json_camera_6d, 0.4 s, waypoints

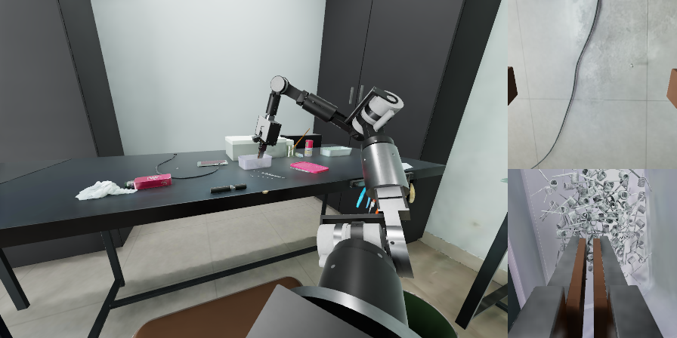R 27 -51 750, -21 89 39, -29 -44 85, 3. L -612 337 -105, -25 88 40, 94 13 31, 74. Base. Head -56 17. Camera 208, 0 -96 -29
{"right": {"position": [0.027, -0.051, 0.750], "rotation": [-0.933, -0.067, -0.354, -0.290, -0.443, 0.849], "gripper": 0.003}, "left": {"position": [-0.612, 0.337, -0.105], "rotation": [-0.218, -0.453, 0.865, 0.942, 0.133, 0.308], "gripper": 0.074}, "base": [0.000, 0.000, 0.000], "head": [-0.980, 0.300]}

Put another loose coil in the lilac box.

{"right": {"position": [0.027, -0.050, 0.750], "rotation": [-0.933, -0.066, -0.355, -0.291, -0.443, 0.848], "gripper": 0.018}, "left": {"position": [-0.612, 0.337, -0.105], "rotation": [-0.218, -0.453, 0.865, 0.942, 0.133, 0.308], "gripper": 0.074}, "base": [0.000, 0.000, -0.001], "head": [-0.977, 0.300]}
